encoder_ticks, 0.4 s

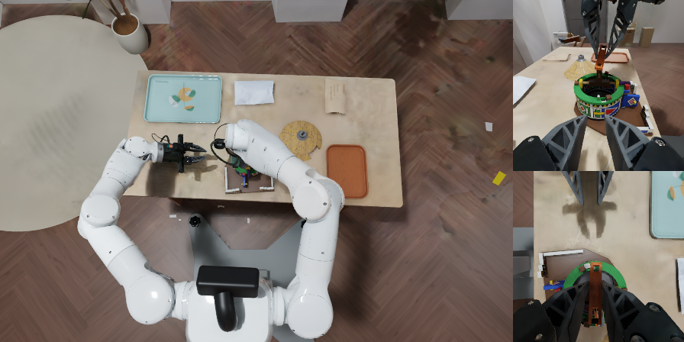R joints 22 -84 -38 -70 70 36 43, 504 43 192, 13 20 -97, 99 0 13, 14. L joints 2 -44 39 -58 -85 -27 -64, 498 170 152, 11 -90 -42, -99 -12 0, 19. Camera 112 -71 1398, 26 2 -97, 5 -100 -1
2295,1094,1615,1257,2842,2463,2534,14,2074,1551,2488,1392,1082,1738,1320,19

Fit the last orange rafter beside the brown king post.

2231,1023,1584,1399,2811,2393,2642,0,2074,1551,2488,1392,1082,1738,1320,20
